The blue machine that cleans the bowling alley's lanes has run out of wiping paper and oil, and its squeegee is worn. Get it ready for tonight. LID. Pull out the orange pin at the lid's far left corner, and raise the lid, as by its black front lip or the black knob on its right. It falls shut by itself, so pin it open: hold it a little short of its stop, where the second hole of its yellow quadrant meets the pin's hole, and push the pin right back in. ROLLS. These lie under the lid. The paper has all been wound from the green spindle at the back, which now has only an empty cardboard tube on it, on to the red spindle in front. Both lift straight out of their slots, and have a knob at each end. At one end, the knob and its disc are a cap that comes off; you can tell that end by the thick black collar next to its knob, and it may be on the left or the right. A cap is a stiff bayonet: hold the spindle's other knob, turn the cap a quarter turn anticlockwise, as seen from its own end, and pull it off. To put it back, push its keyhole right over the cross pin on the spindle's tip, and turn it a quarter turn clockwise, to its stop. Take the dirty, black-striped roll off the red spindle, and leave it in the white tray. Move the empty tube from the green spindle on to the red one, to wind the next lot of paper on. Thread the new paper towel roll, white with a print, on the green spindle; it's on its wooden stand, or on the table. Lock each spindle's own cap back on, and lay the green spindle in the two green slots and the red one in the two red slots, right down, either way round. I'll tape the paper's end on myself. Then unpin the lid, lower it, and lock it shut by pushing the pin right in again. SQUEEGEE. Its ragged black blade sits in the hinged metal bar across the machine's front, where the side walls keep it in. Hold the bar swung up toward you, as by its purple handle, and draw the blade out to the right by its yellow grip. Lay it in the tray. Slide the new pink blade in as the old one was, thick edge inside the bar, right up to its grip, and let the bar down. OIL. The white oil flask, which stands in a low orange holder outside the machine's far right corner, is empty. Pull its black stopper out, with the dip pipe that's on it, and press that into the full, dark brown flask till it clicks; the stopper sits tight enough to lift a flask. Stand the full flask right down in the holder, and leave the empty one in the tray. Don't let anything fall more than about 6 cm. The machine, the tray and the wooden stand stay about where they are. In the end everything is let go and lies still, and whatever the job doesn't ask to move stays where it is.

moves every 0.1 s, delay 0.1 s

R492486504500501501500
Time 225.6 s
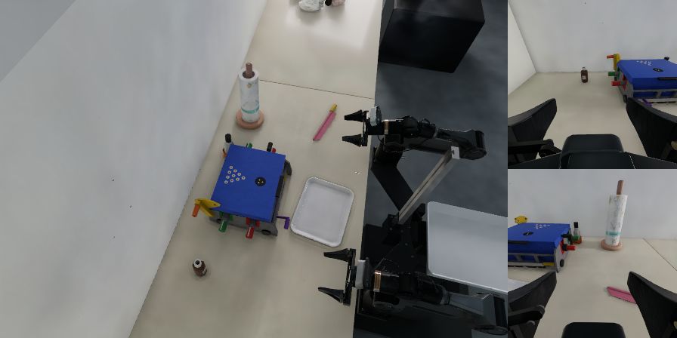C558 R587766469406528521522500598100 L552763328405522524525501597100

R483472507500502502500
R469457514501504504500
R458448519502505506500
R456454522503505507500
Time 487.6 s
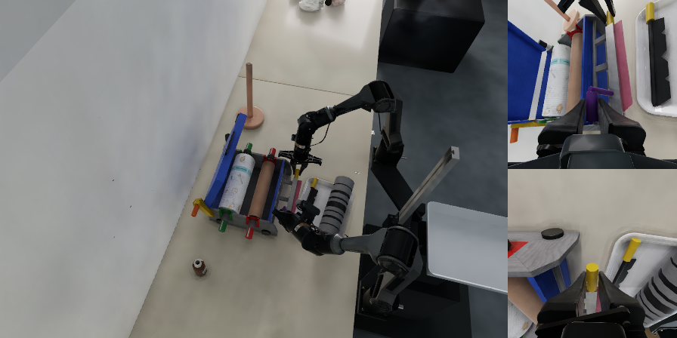C558 R544795434495596473597498475016 L526781384465560572574565482017

R498505495
R498505495
R498505495
R498505495
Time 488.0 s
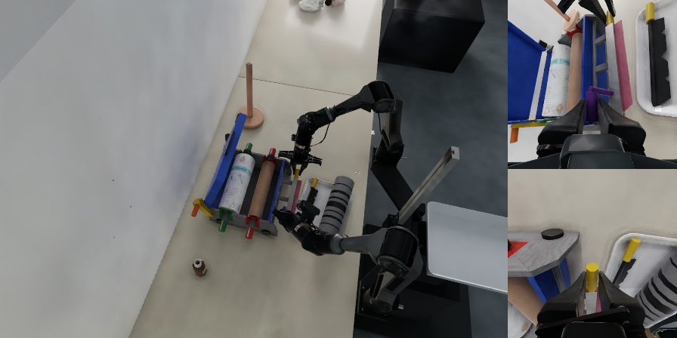C558 R544795434495596474597498475016 L526781384465560572574565482017

R498504495
R499504495
R499504495
R499504495
R498504495
R499504495
R499504495
R499504495
R499504495
R499504498
R500503501
R500503501
R500503501
R500503501499500501521
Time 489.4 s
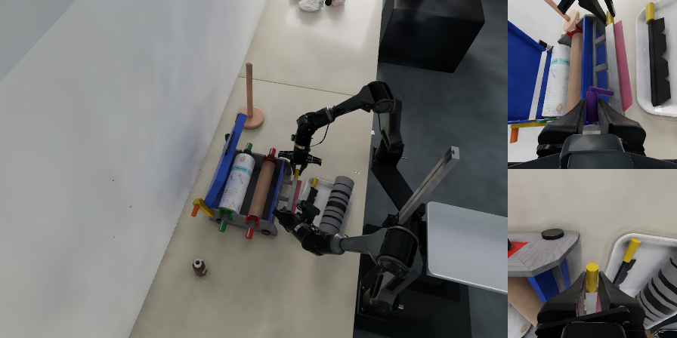C558 R544795434496597474597498475016 L526781384465560572574565482017

R499503501499500501521
R500503501499500500516
R504503505
R506502506501498498500
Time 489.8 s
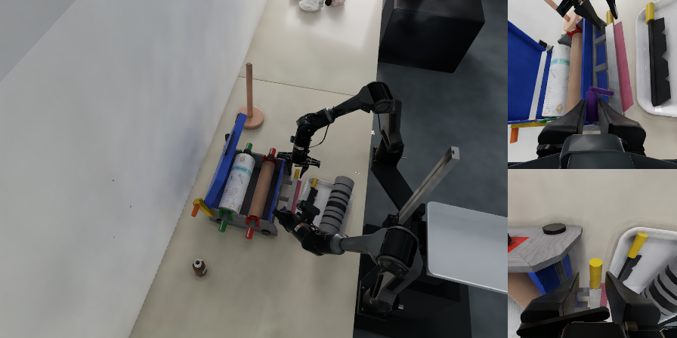C558 R542795432493596472596499473035 L526781384465560572574565482017

R504501505
R503500504
R504489507
R505478509
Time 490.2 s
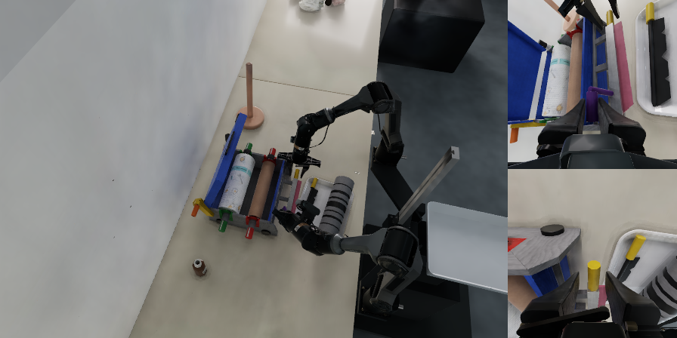C558 R543796432494596472597498475035 L526781384465560572574565482017

R504468510 L509507499501501500500
R501462511 L517513499
R493462511501500505508 L521521498
R487464512501500509508 L521527497
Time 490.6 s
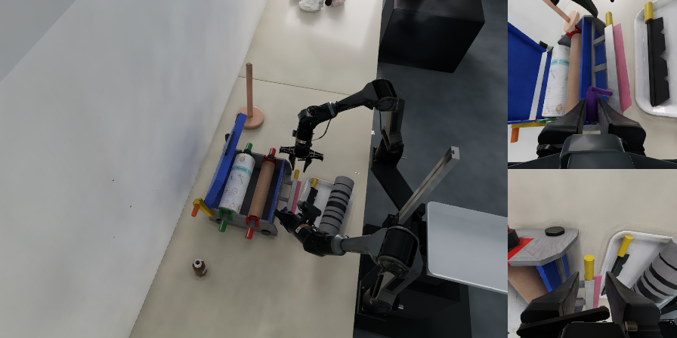C558 R545788435496596472597497476037 L528783384464558573573567483017

R483461514501501514505 L516530498
R481457516501501516500 L512531499
R483463514501500515500 L507523500
R482462515501499516500 L502519500
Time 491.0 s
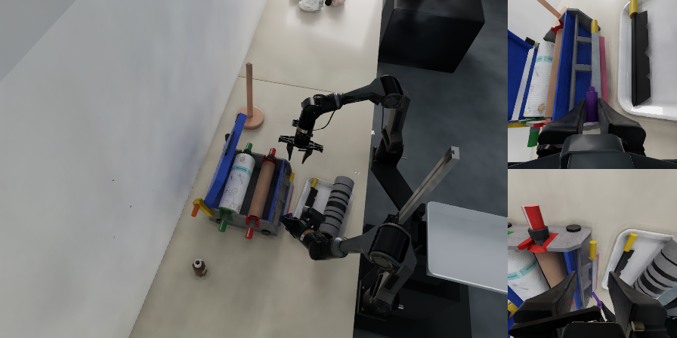C558 R541778439486595472596507474044 L532792382465560572574565482017

R480461516502499517500 L499519501
R481465514502500516500 L499516501
R477464516502500518500 L498513502
R473464519503500520500 L496513502
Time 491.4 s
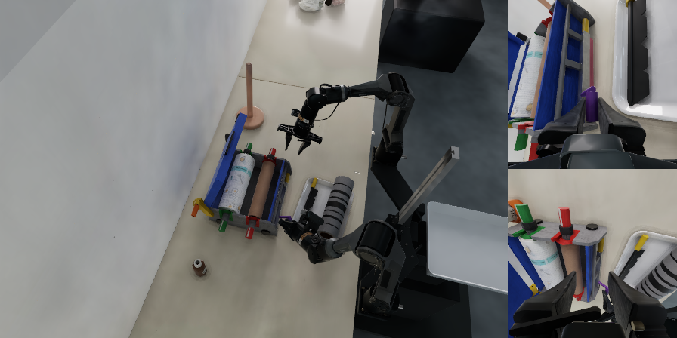C558 R537769444473593473595520476044 L532798383465560572574565482017

R477471515502500516500 L498510502
R473472517503500517500 L500505502
R468473519503500518500 L502501501
R472476516502500516500 L502500501
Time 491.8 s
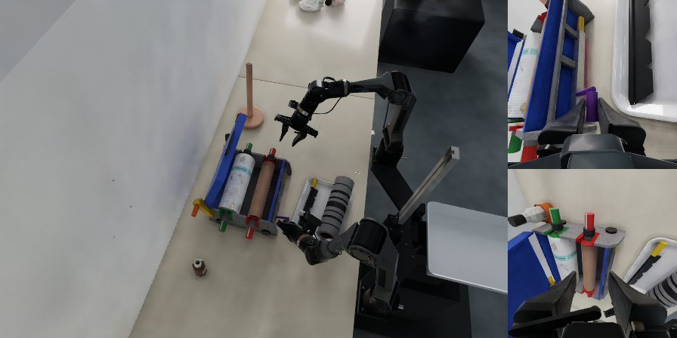C558 R529762450459588477590536478044 L530801383465560572574565482017

R471475520503500517500 L502500501501501501526
R470475523503500518500 L503500501501501501526
R473478521503501516500 L503501500501501501517
R472476522504501517500 L509495489
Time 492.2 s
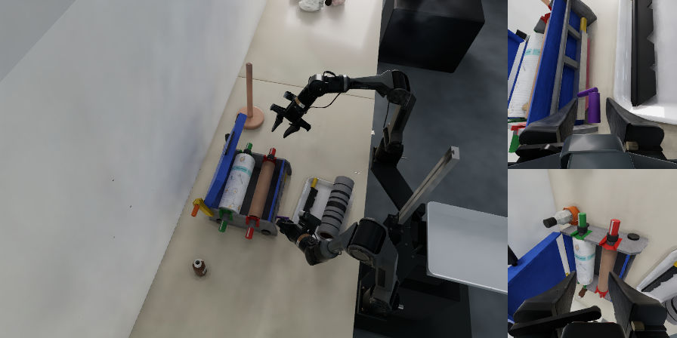C558 R522757457446581479584551479044 L530800384464558573573566484042

R470473523505501518500 L514488478498501500500
R475475519504501515500 L513488479
R471474519504501517500 L510483476500494498500
R467472518505501518500 L507480470502487497500
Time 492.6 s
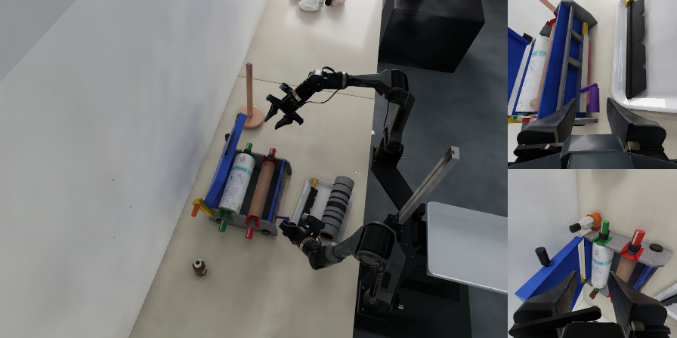C558 R515752463435574482576562482044 L532796378463557574573566486042

R472477514504501515500 L505486475501488497500
R467478509505501516500 L501488477502486496500
R461480505505501518500 L497489477504483496500
R467482503504501515500 L497492481503485496500
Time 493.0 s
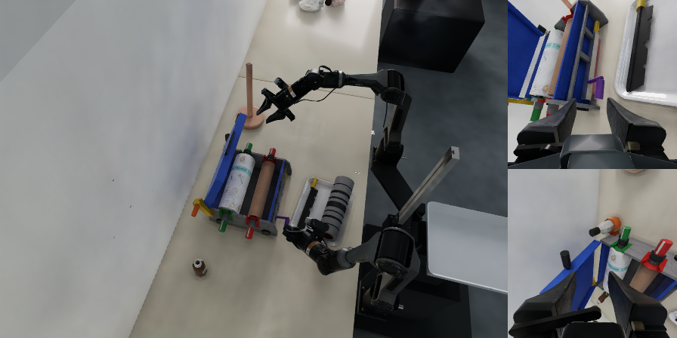C558 R507748466426566485567572484044 L533790372455555571576565498042

R468484500504501514500 L494492480504483496500
R468486496504501514500 L491491478505481495500
R474487496503500512500 L486489475507478495500
R484488498502500508500 L482489475507477494500
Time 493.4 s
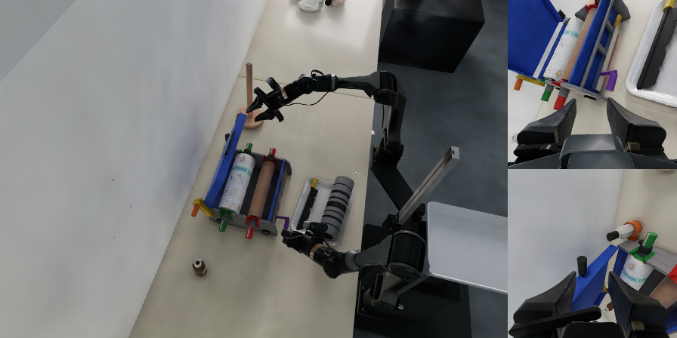C558 R497747467419557488558580487044 L530786367444552565577562517042

R492487499501500506500 L477490477508477494500
R494487500500501505500 L473491479508476493500
R495488500500501504500 L466488482510477493500
R495488499500501504500 L461486485511477494500
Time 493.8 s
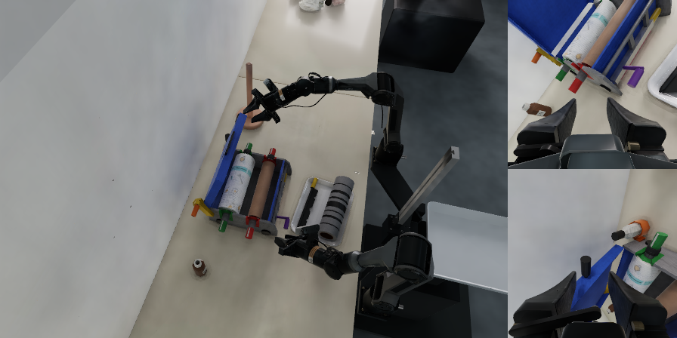C558 R495747466417555488556582488044 L521782360431550552572553545042

R496490499500501503500 L459488488511479493500
R498494500 L457492490511479492500
R499497500 L470496493507485493500
L470497495508486494500
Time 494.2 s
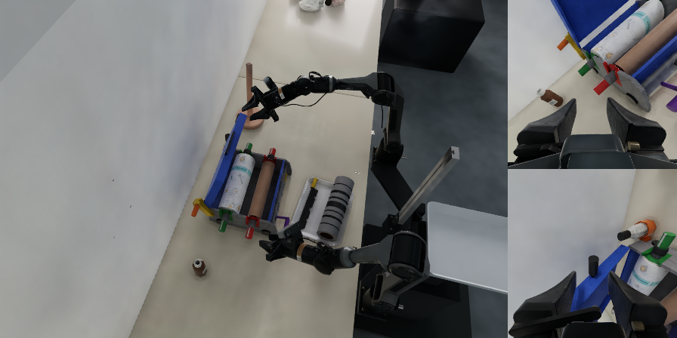C558 R494745466416552489553583487044 L508778358423548542563542566042

L467498497509486493500
L471499499508488494500
L469499500509488493500
L465500501511487492500
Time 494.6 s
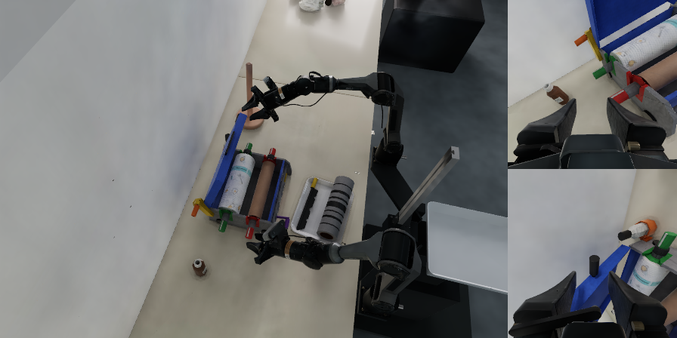C558 R494744466415552489553584487044 L498777357420548537555533576042

L471500502509489493500
L469501503510488493500
L466503504512487492500
L474503504510490493500
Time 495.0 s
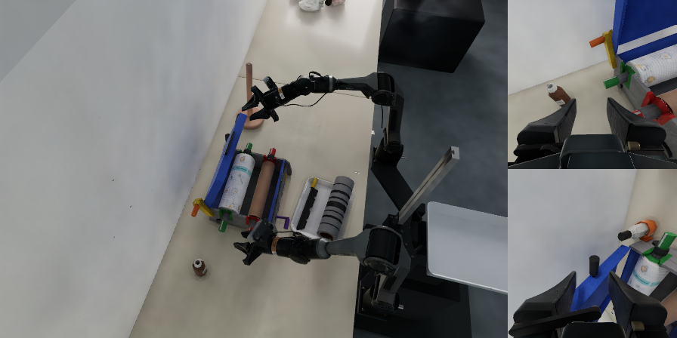C558 R494744467415552489553584487044 L487777358419549531546521586042

L474503505511490492500
L471504507513489491500
L468504509516487490500
L469505509518486489500
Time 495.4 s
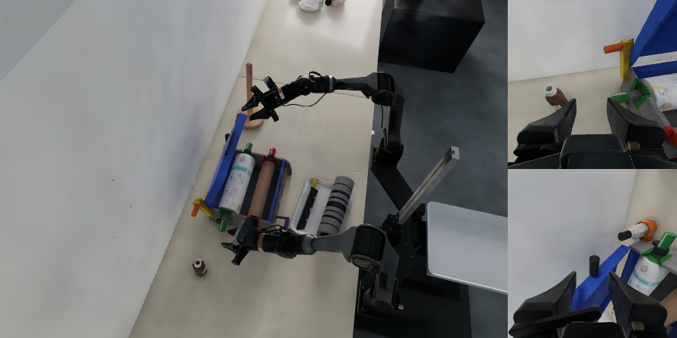C558 R494744467415552489553584487044 L476778360419551527535505594042

L475505508518487489500
L478505508519487489500
L484503508519488489500
L487501507519488489500
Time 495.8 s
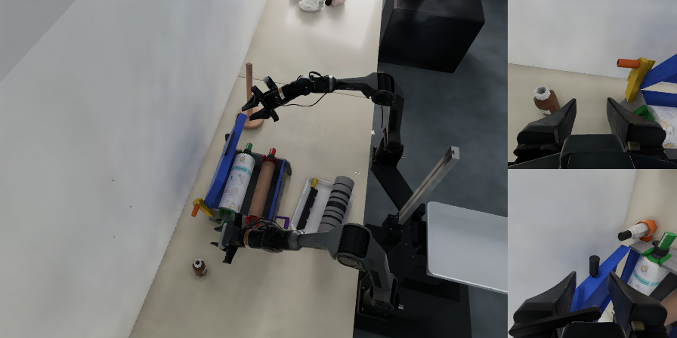C558 R494744467415552489553584487044 L466780362420554525516480596042

L492498505519488489500
L495496504519488490500
L499494502519488490500
L501492501519488490500
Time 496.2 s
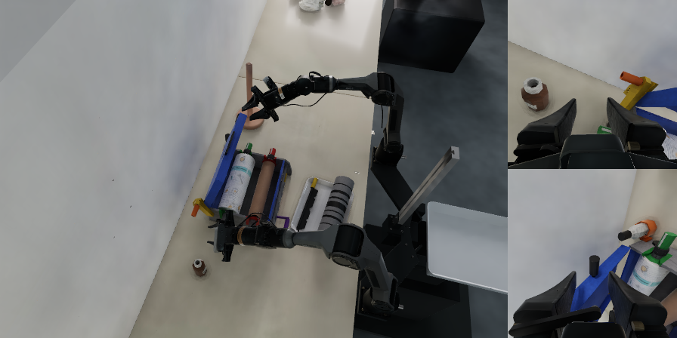C558 R494744467415552489553584487044 L464779364422557526500458591042

L502491500520488490500
L503489501520489490500
L503486503520489490500
L502483505521489491500
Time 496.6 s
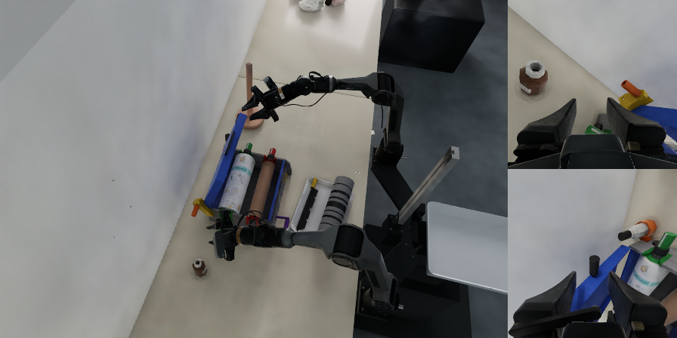C558 R494744467415552489553584487044 L464779364425560527481441579042

L500484508521490491500
L499485509521490490500
L497486512521491490500
L495489514521492490500
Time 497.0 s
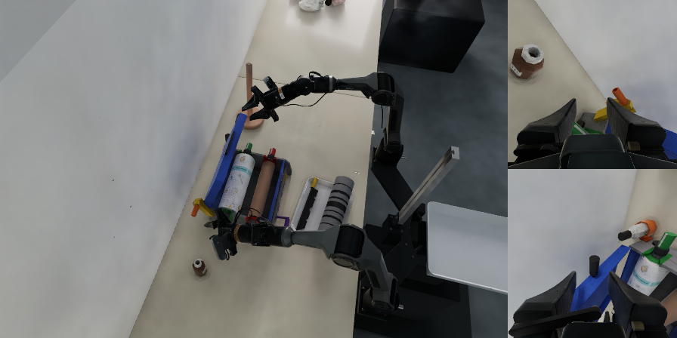C558 R494744467415552489553584487044 L463775366427561531465427559042

L493493518521493489500
L493495521521494489500
L493495522520495489500
L494495521517497491500
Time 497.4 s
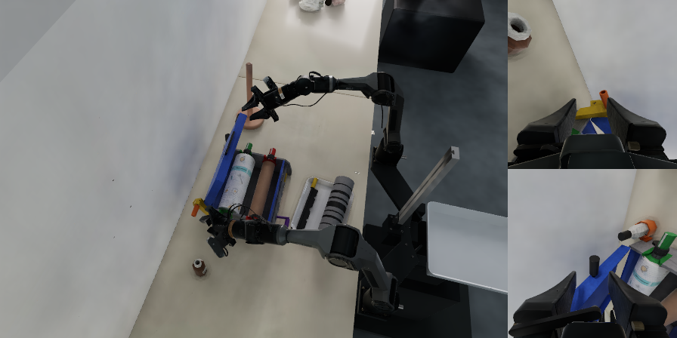C558 R494744467415552489553584487044 L460773371429560537454421540042

L496496519514498493500
L499497515510500494500
L500496513508500495500
L500496513507501496500
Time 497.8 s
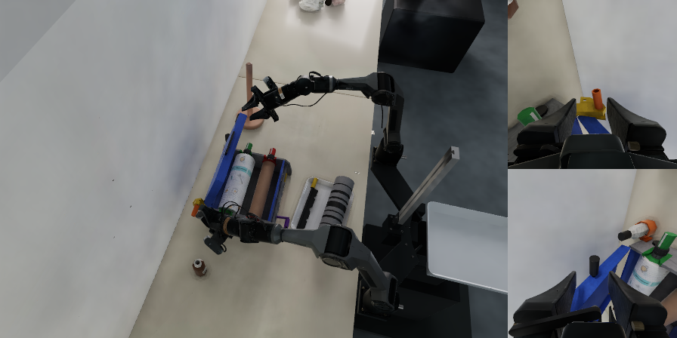C558 R494744467415552489553584487044 L457773375432559543446419525042

L500496513507501496500
L500496514507502496500
L500496514507502496500
L501496512505502497500
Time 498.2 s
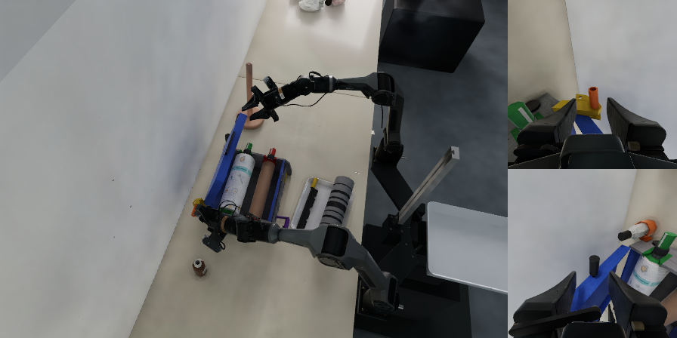C558 R494744467415552489553584487044 L456772378433558547442420517042

L503496509503502498500
L504496507
L505496506
L505497506
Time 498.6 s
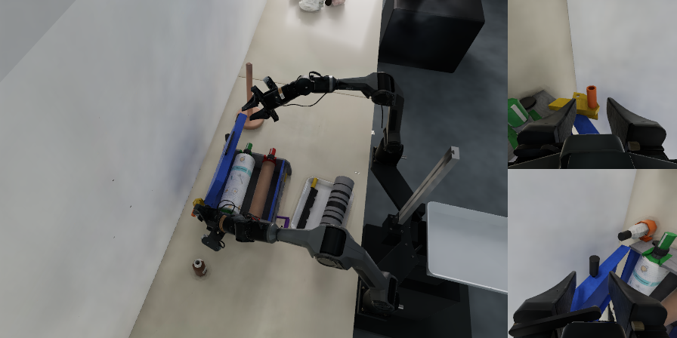C558 R494744467415552489553584487044 L455772378433557547441420514042

L505496506500503499500
L504496505
L502496503
L501497501
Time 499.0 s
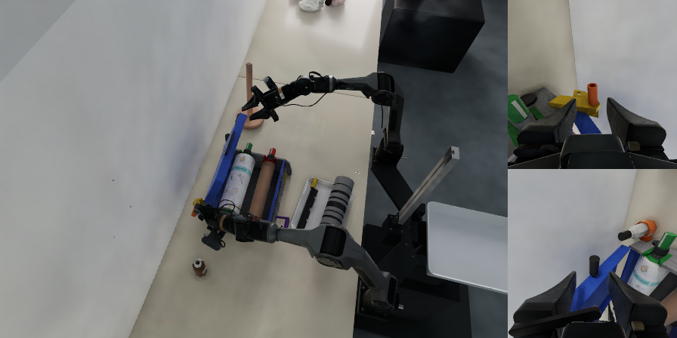C558 R494744467415552489553584487044 L456772379435558549440421514042

L500498500
L500498500
L500498500
L500498500
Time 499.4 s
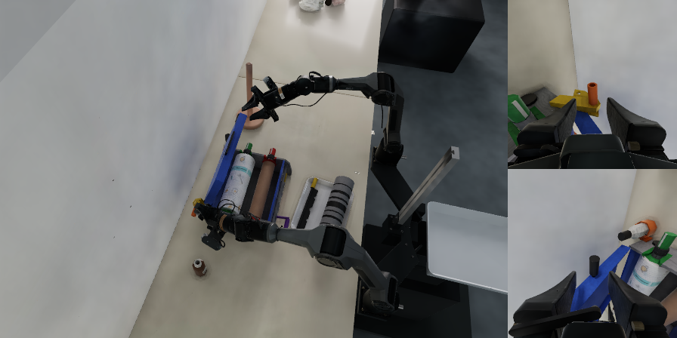C558 R494744467415552489553584487044 L456772379435558549440421515042

L500498500
hold
hold
hold
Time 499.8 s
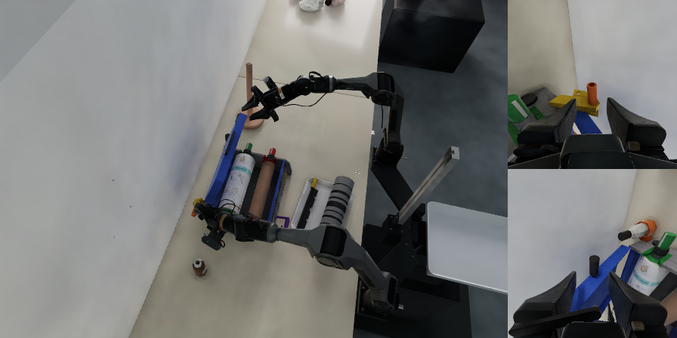C558 R494744466415552489553584487044 L456772379435558549441421515042

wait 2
R492505499 L494505505
R486509499 L489509508
R484512499 L487513510
R485511499 L489518509
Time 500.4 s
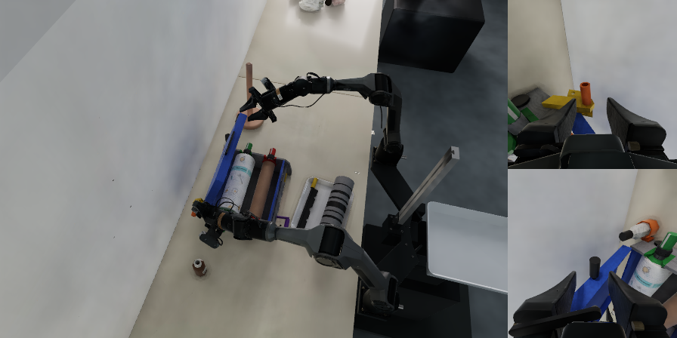C558 R491747466416553489554583487044 L453771381434556549442420514042

R487508500 L491519507
R489504501 L492516506
R490503501 L494514505
R491502501 L495513505
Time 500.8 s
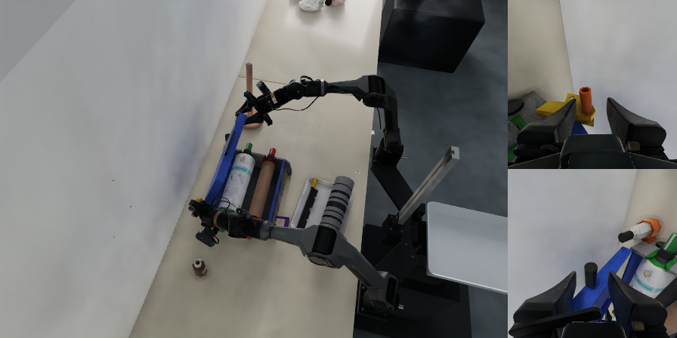C558 R488750465416554488555583487044 L450774383434557549442420515042

R492501501 L496512504
R494501501 L497512503
R496499502 L498511501
R497499502 L499510501
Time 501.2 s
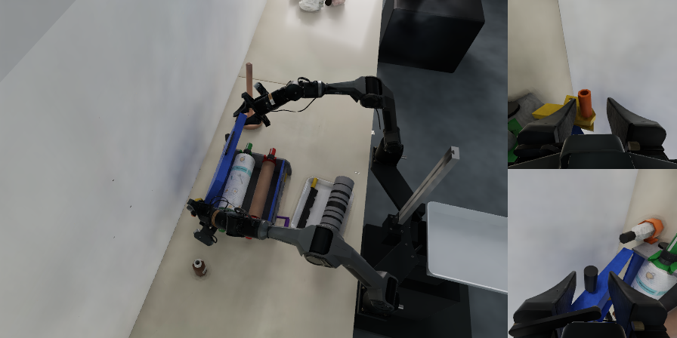C558 R486751465416554489555583487044 L449775384434557549442420515042

R497498502501501502460 L500509501
R498498502501501502460 L500508500
R498498502500501502471 L500509500
R499500501500500500482 L500508500
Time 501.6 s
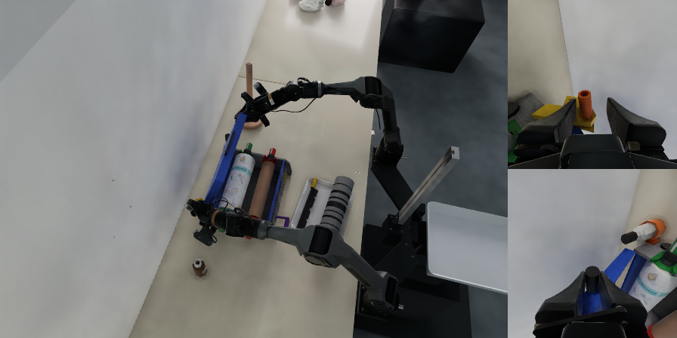C558 R485750465416553489554583487018 L449775384434557549442420515042

R499500501500500500482 L501508500
R499500501501500500482 L501505500
R497499502 L500502501
R496499503
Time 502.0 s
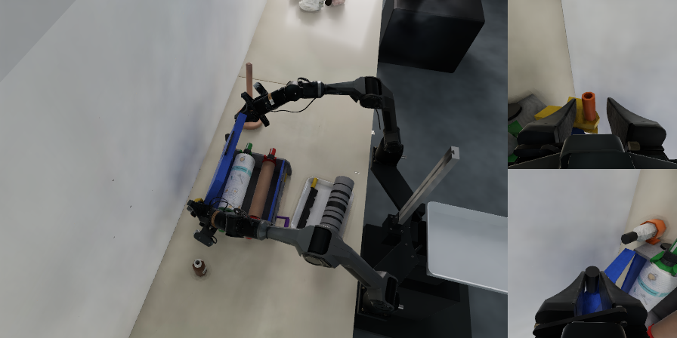C558 R485750465416553489554583487018 L449777384435558549441421515042

R497500502
hold
L500499500500500501460
L500499500500500501460
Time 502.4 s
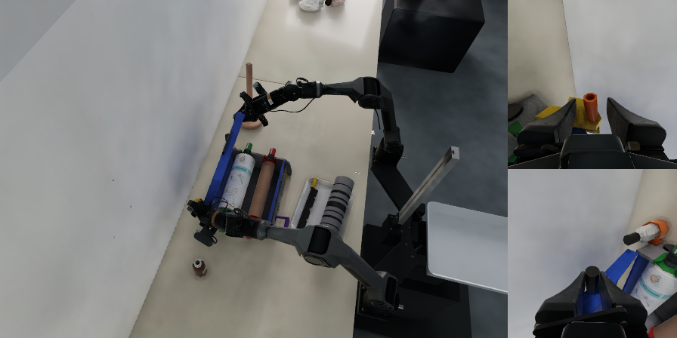C558 R484750466415552489553584487018 L449778384435558549441421515035

L500499499500500501473
L500499499500500501484
L500499499500500500484
L500499499500499500484
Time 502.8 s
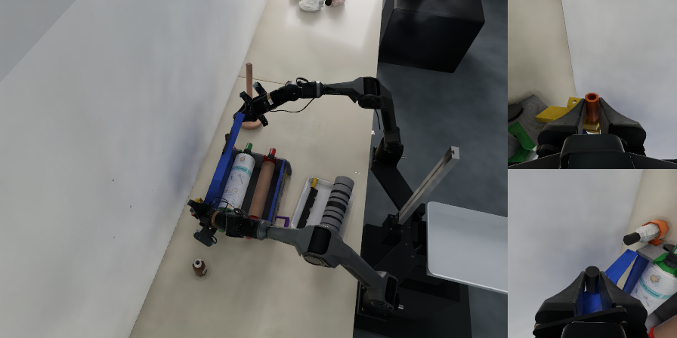C558 R484750466416552489553584487018 L449778384435558549441421516017

hold
hold
hold
hold
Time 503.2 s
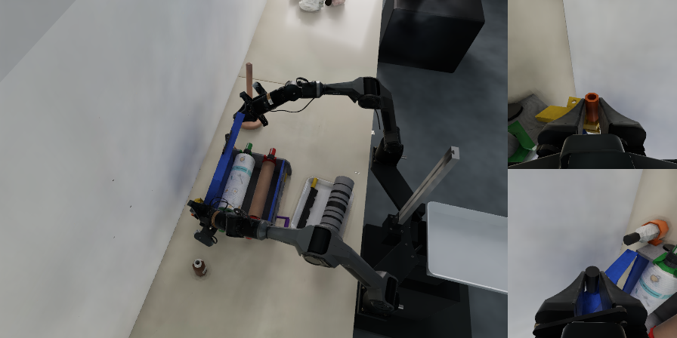C558 R484750466416552489554584487018 L449778384435558549441421515017

hold
L499499495
L498499492
L497499490
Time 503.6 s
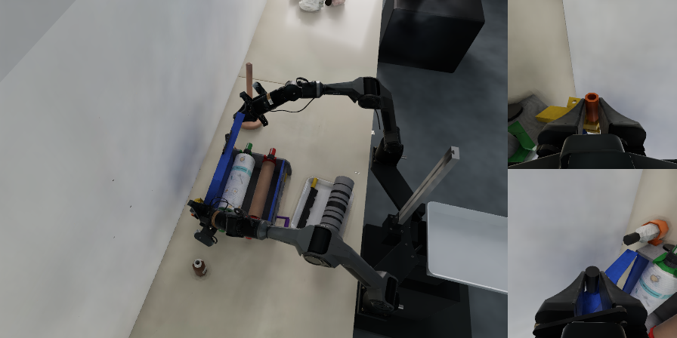C558 R484750466416553489554583487018 L449778384435558548441421515017

L498499491
L497499488
L497499487
L498499487
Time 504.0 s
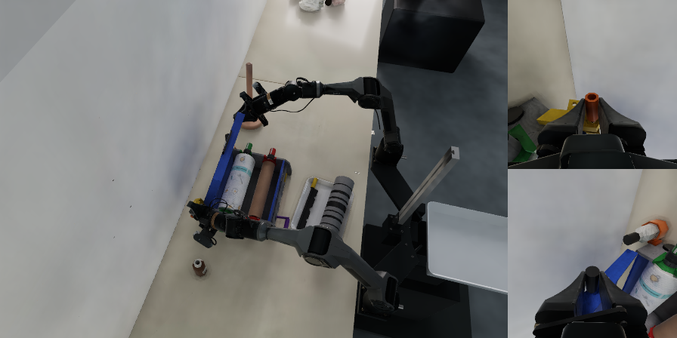C558 R484750466416553489554583487018 L448778382434558548442420516017

L499499490
L500499494
L500499496
L500499498
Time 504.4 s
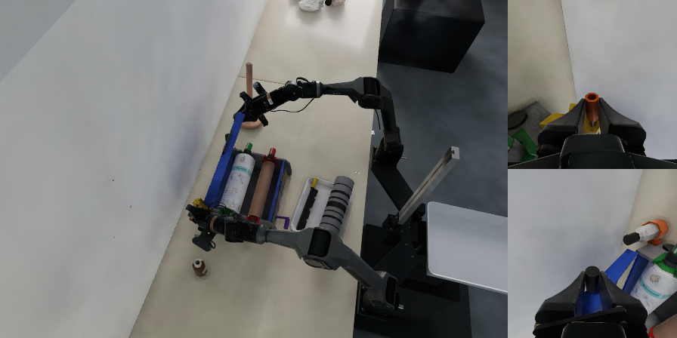C558 R484750466416553489554583487018 L448778380434558548442420516017

L500499498
L500499498
L500499498
hold
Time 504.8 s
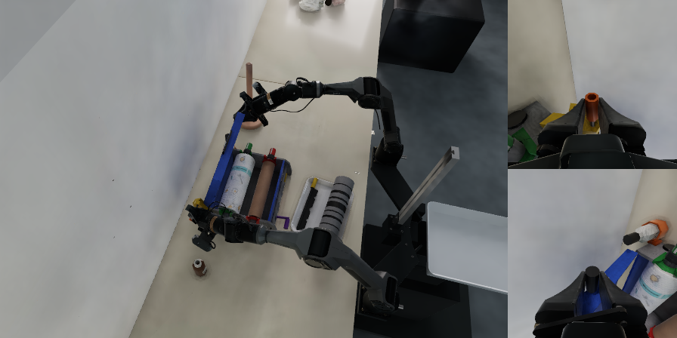C558 R484750466416553489554583487018 L448778380434558548441421515017

hold
hold
hold
hold
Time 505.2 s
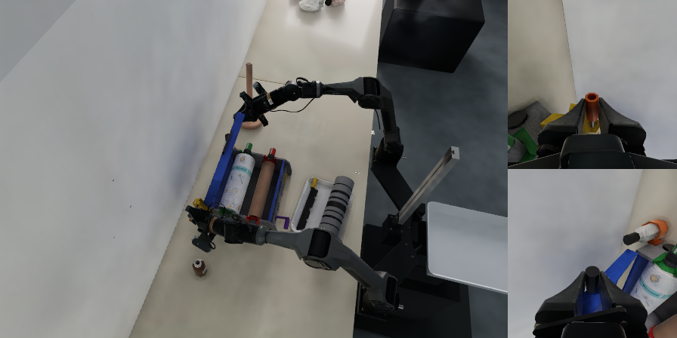C558 R484750466416553489554583487018 L448778379434558548441421515017

R511503497499500499490
R522505493499500497490
R531511491499500495490
R533515491498500495490
